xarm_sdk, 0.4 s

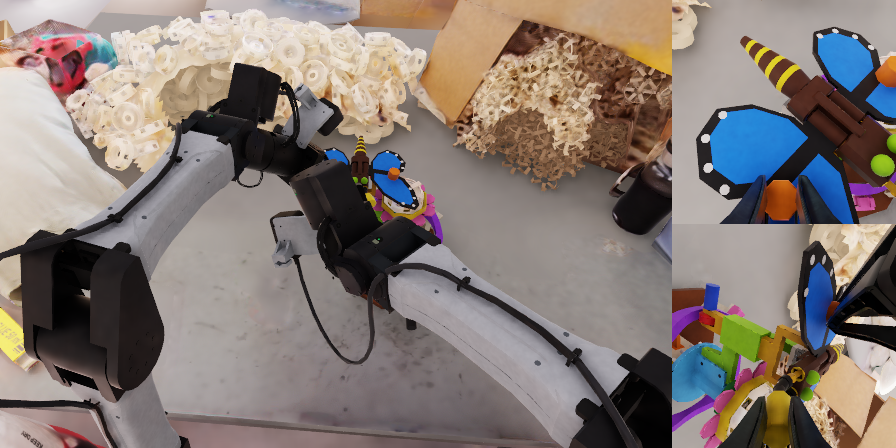R 369 32 240, 82 12 -56, 51 30 81, 13. L 461 77 232, 53 -53 -66, -66 -75 7, 17. Camera -66 -12 752, 62 8 -78, 13 -99 0
right.set_servo_cartesian([368.6, 32.2, 240.4, 124.8, 10.8, 105.7])
right.set_gripper_position(109)
left.set_servo_cartesian([461.4, 77.2, 232.4, 174.0, -48.5, -37.1])
left.set_gripper_position(143)

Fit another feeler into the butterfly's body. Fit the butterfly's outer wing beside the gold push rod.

right.set_servo_cartesian([370.8, 32.2, 241.4, 125.0, 10.8, 105.4])
right.set_gripper_position(75)
left.set_servo_cartesian([461.4, 77.4, 232.4, 174.0, -48.4, -37.1])
left.set_gripper_position(114)
